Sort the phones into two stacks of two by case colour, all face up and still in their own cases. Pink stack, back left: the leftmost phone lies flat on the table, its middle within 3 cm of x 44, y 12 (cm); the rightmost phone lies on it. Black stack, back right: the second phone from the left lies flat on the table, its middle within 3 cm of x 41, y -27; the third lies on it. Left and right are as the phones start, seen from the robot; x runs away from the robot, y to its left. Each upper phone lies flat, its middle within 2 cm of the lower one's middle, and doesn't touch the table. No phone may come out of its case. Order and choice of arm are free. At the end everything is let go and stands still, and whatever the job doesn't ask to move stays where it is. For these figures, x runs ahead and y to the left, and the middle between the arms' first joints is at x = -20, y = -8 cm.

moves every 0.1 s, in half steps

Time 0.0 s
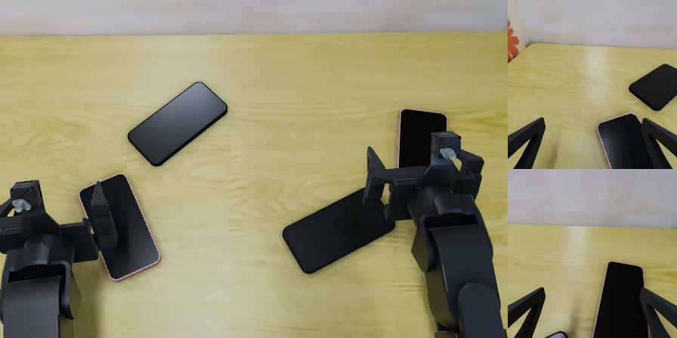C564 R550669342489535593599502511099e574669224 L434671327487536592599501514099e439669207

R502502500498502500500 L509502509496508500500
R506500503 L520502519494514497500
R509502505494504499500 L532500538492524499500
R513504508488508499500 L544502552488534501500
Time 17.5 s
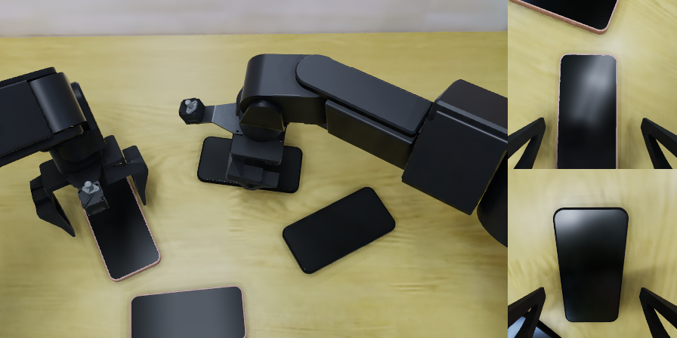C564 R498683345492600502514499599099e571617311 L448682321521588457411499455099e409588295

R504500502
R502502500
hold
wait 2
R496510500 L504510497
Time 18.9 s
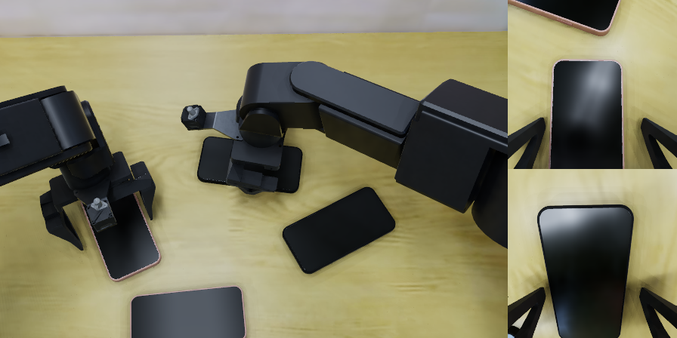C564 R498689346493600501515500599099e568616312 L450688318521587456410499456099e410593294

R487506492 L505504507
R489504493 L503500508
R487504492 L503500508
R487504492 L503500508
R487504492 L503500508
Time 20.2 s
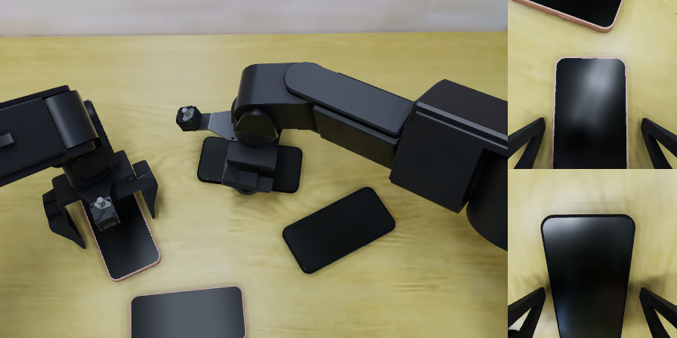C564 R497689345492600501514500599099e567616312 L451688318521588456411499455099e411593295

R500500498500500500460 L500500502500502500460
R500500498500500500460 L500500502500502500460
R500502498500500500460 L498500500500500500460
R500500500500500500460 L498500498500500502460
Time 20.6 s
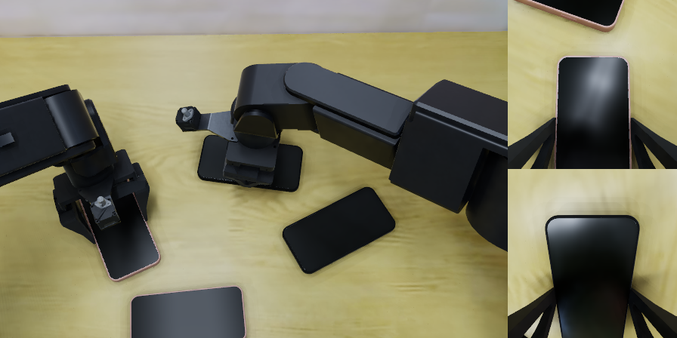C564 R497689345492600501514500599073e567616312 L451688319521588457410500456073e411593295

R502502498500500500460 L498500498498500500460
R502502498500500500460 L499500496498500500460
R502484498 L498476498
R502468500 L500448500
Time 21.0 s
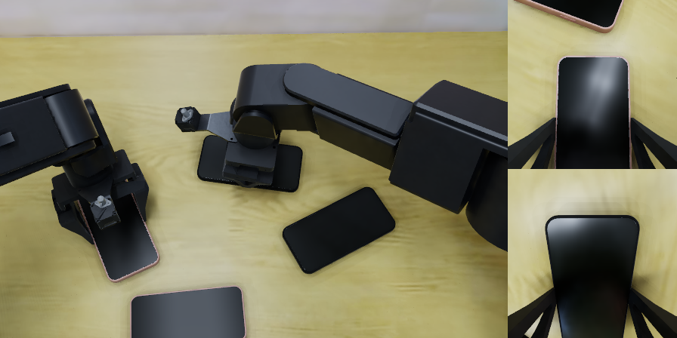C564 R496688345493600501514500599073e567616312 L451687319520588456411498455073e411593295

R500460502 L502442514502490498490
R503462510501502504490 L499448524502478496490
R515460526501510504490 L496468532502466496490
R521454539503516504490e523458513 L493476539500460498490
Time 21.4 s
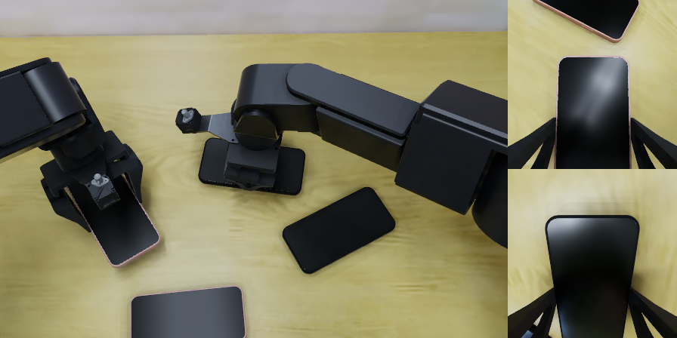C564 R498686344493600499517502599073e569615312 L451679322527588460419498441073e408589294

R529454546504518502490e522454515 L490484545502456498490
R536458549506514499490 L491492543502456498490
R532472538504516502490 L491496539500456496490
R532476536502516502490 L489494541500456496490
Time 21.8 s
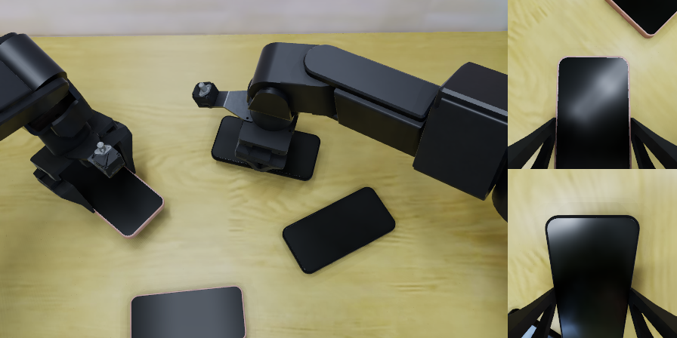C564 R503683349494600501526500597073e572611313 L450677330537588470439499421073e406593292

R531474540502518502490 L489492543500456496490
R531472544504520502490e517468508 L487492543500456496490
R533472546504520502490e515466508 L489494543500454496490
R544474552504518499490 L491496543500454496490
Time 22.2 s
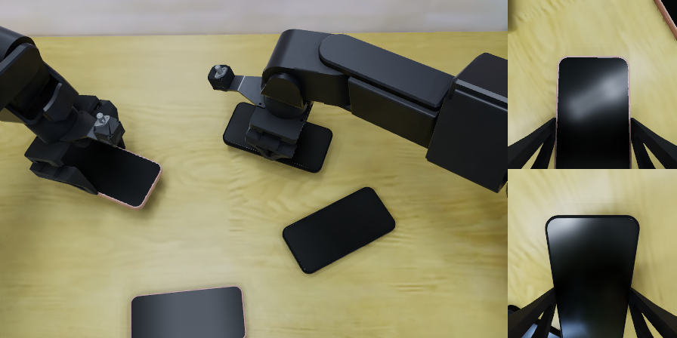C564 R507681353493600502536500593073e574609313 L447677337543589483465499406073e404598289

R543480548502520500490 L493496543501456494490e493524489
R539482545502520500490 L493496543501456494490e493516491
R537478545504520502490 L483498542502458500490
R536476549504522502490 L486498545500456496490
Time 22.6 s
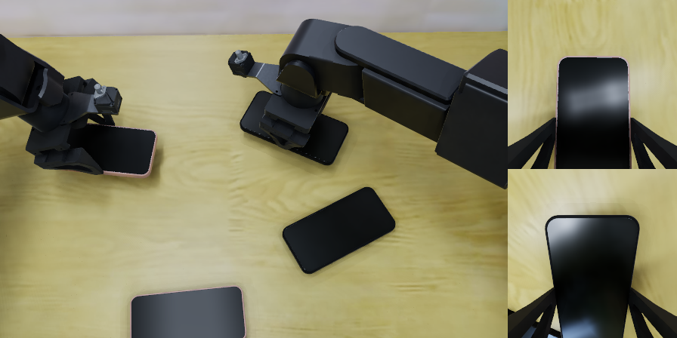C564 R513682358495600502545500589073e576608313 L446676345547588497494500400073e402603286

R539476547504522502490e513472506 L489504537499456496490
R538476549504522502490e511470507 L485504538500456498490
R542476550504518499490 L491500537500458496490e492512487
R541482547504520500490 L492500535500460498490e491510489
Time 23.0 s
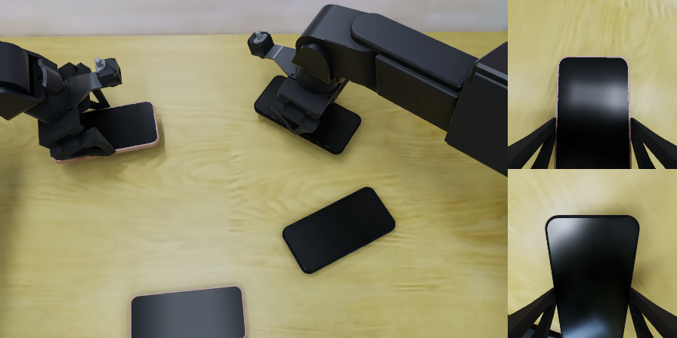C564 R518681363495600503555500583073e577606313 L445677354547588512525500403073e401609284

R541484545504520502490 L480506532500462502490
R541484543502520502490 L484504530500460498490
R543484546502522502490 L492504531500460498490
R539482547504522502490 L500496534502464496490
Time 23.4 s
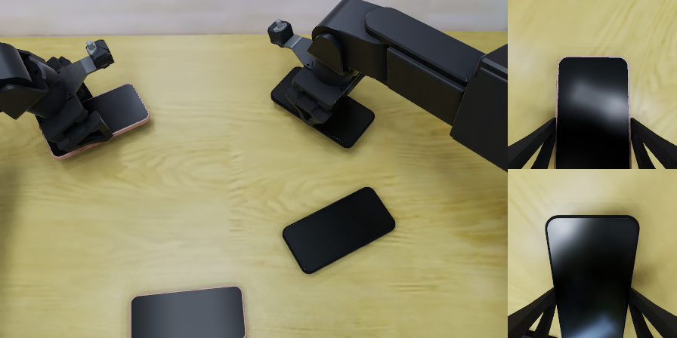C564 R524682367496600504563500577073e578606313 L440680360538589524553500415073e401612282

R537482547504522502490 L504492535503464494490
R537484545504522502490 L506492537503462494490
R537484547504520502490 L508494535504464497490
R533486544503520504490 L516500534503466494490
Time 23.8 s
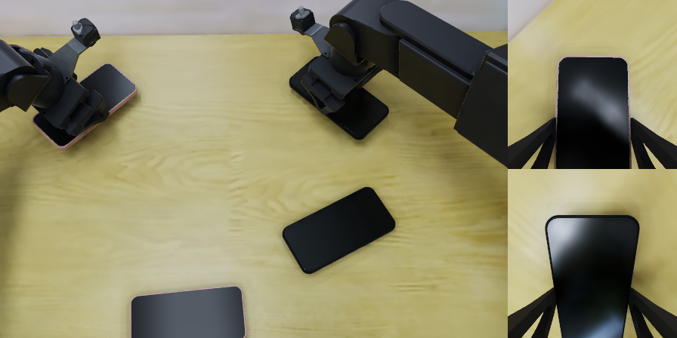C564 R531684372497600505572499569073e578606313 L436681368528589536576502435073e401615280

R533490546503522504490 L520502535503466494490
R527494544501520504490 L515502538503464494490
R512492532501512504490 L513498524502480496490
R505492523503508504490 L512504518502486496490
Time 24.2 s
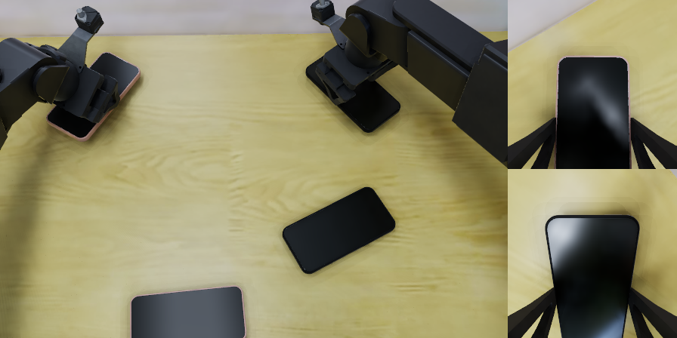C564 R536686377498600505578498562073e576606314 L438682373522588542587501451073e405619282

R502492518503506504490 L502512518502482498490
R502494516502506502490 L500516518500482498490
R500494516502506502490 L504514513500488498490
R496496514 L503510508500494498490
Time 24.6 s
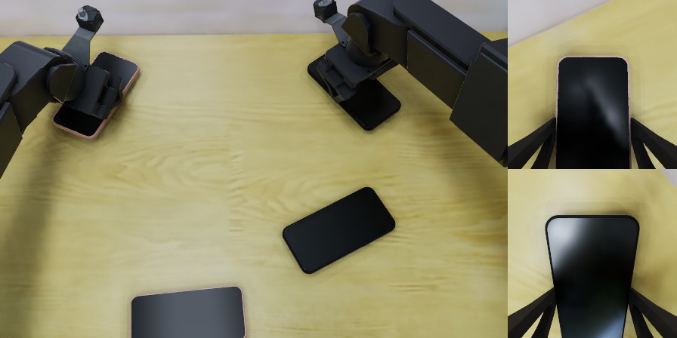C564 R537687378498600506579498561073e575606314 L438686375518588543592501460073e408620283

R499500512 L501510504
R499504510 L500512504
R499506508 L501512504
R499504508 L504512502e510512499
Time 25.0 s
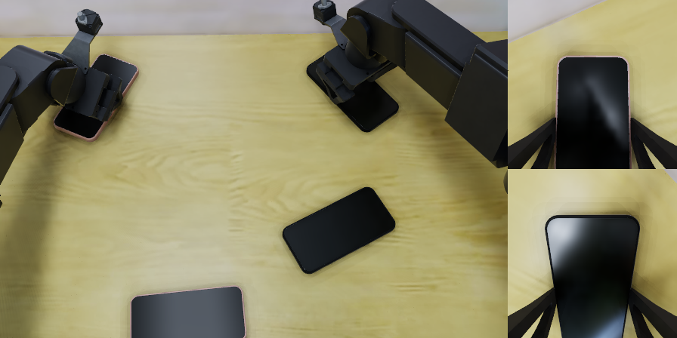C564 R537688379497600506579499561073e573607314 L437688376517588544592502460073e409621283

R499500508 L506506501e506512497
R497500506 L508504501
R497498508 L506502501
R497498508 L506502501
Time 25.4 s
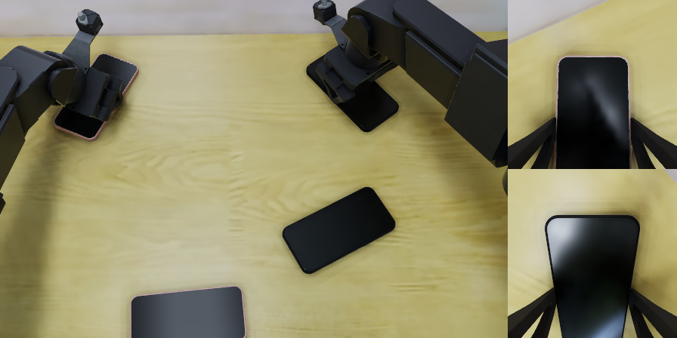C564 R537688379496600506579499561073e573607314 L437688376518588544592501461073e410622283

R497498508502502502528 L506500501500500498528
R497498506502502502528 L506502501500500498528
R497498506500502502525 L506502501500500498525
R500498504500502502506 L502502498500498498507
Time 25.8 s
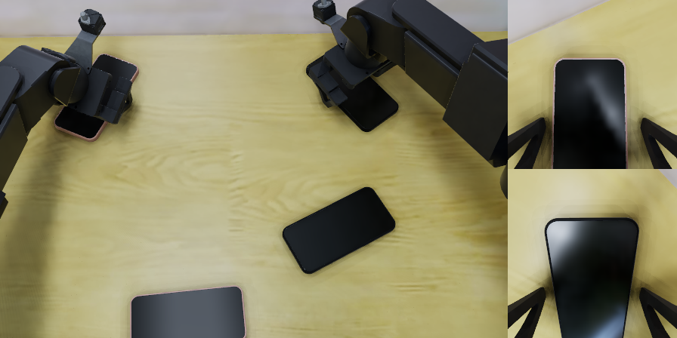C564 R536689379496600507580499561098e573607314 L438688377518588544592501461098e410622283

R500496504
R502496502
R500496502
R502496502
R502496502
R500496502
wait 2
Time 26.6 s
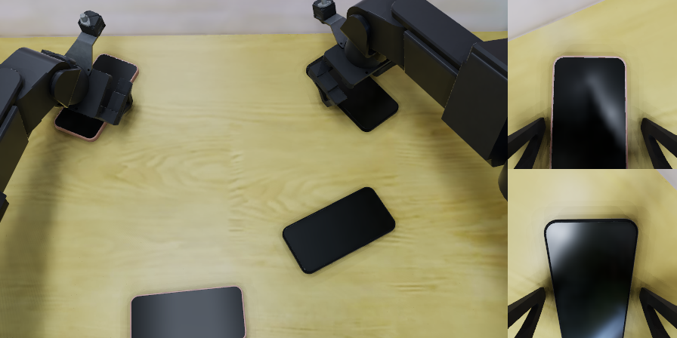C564 R536689380496600507580499560099e573607314 L438689376518588544592500461098e410622283

hold
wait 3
R502476500 L500476500
R500452500 L500452500
R496446485500488500500 L508444483502508500500
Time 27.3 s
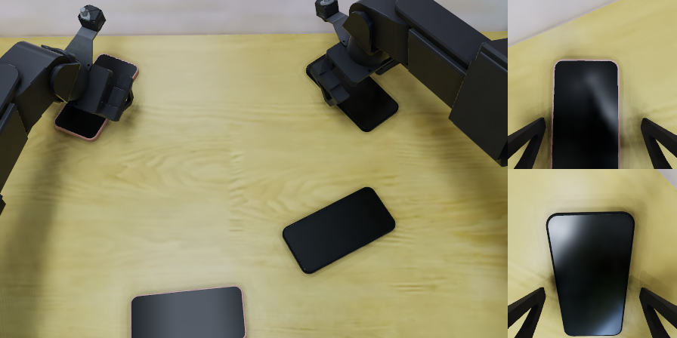C564 R537685378497600506580499560099e576606314 L439684375518588544592500461098e408622282

R489448474502476500500 L515454464502516500500
R485466460500468500500 L525470443500522500500
R486480452498466498500 L531486431498524502500
R491488461498472498500 L527490443498520500500
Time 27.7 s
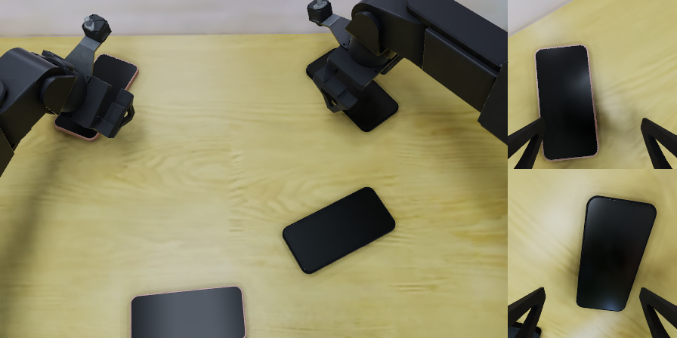C564 R535679371495600504568501573099e583603312 L443679365523589540586500449098e401623275

R493490461499472496500 L527490443500522500500
R495492457499470494500 L528492437498524502500
R496494463500474496500 L521496440498520504500
R496494463500474496500 L526498439498520504500e482514468
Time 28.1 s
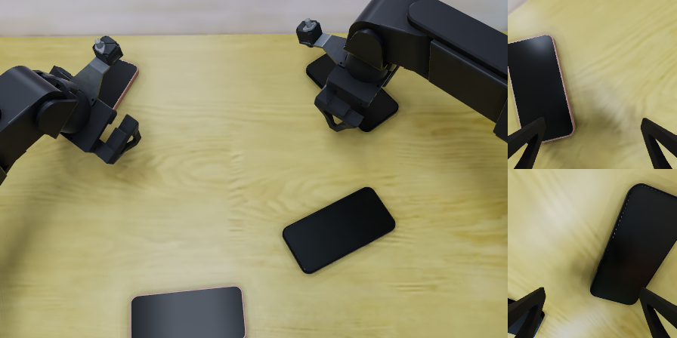C564 R534678364496600502554501584099e587602311 L447677355528589536579500438098e396624269

R497494457500470496500 L531500431498524504500e482514468
R497496459499472496500 L528500439500520500500
R497496459499472494500e510476501 L517494444500518502500
R497496459501470494500e508474503 L520494436498522504500
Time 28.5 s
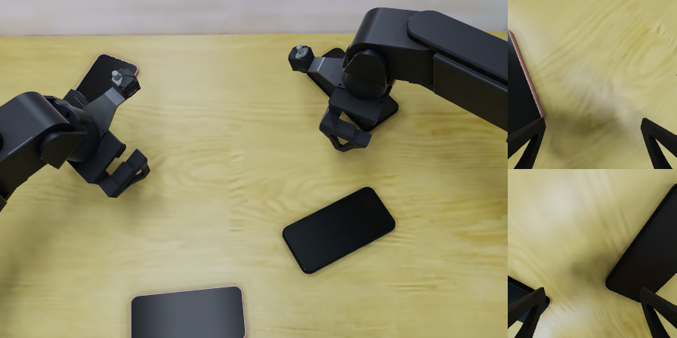C564 R534678356499600500538501592099e590601310 L452677343532590531569500428098e393626264

R498494464501474494500 L523500440498520504500
R499498460500474496500 L526504437498520504500
R498500453500470496500 L529506429498524504500
R497498457499474496500 L522506434498522504500
